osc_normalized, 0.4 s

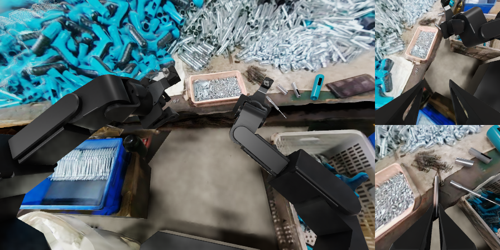R 653 -83 614, 74 -18 -65, -36 -92 -14, 10. L 498 161 772, 46 -43 -78, -81 -56 -17, 51. Camera 243 41 1149, 48 15 -86, 17 -98 -8

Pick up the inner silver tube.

[-0.019, 0.011, 0.343, -0.028, -0.015, 0.059, 1.00, 0.033, -0.009, -0.002, 0.018, 0.000, -0.057, -0.04]
